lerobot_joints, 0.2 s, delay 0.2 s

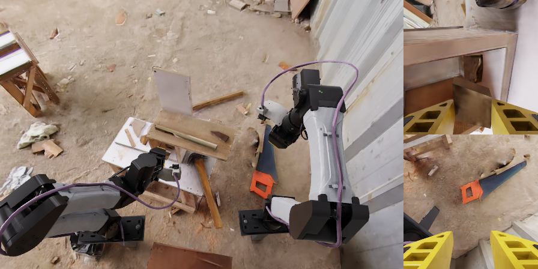R joints -9 67 76 -87 -6 -57, 199 -277 510, 24 7 -97, 74 -66 13, 35. L joints -47 66 7 27 -21 76, 237 100 338, 80 -34 -50, -47 17 -87, 31. Camera -174 -24 1132, 53 -3 -85, -5 -100 0
{"right_j1.pos": -8.6, "right_j2.pos": 66.6, "right_j3.pos": 76.4, "right_j4.pos": -86.9, "right_j5.pos": -6.1, "right_j6.pos": -56.6, "right_grip.pos": 37, "left_j1.pos": -46.9, "left_j2.pos": 66.5, "left_j3.pos": 6.8, "left_j4.pos": 27.3, "left_j5.pos": -20.8, "left_j6.pos": 76.4, "left_grip.pos": 33}

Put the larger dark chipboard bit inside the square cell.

{"right_j1.pos": -8.6, "right_j2.pos": 66.6, "right_j3.pos": 76.4, "right_j4.pos": -86.9, "right_j5.pos": -6.1, "right_j6.pos": -56.6, "right_grip.pos": 37, "left_j1.pos": -43.1, "left_j2.pos": 83.8, "left_j3.pos": 10.1, "left_j4.pos": 51.2, "left_j5.pos": -18.2, "left_j6.pos": 80.3, "left_grip.pos": 21}
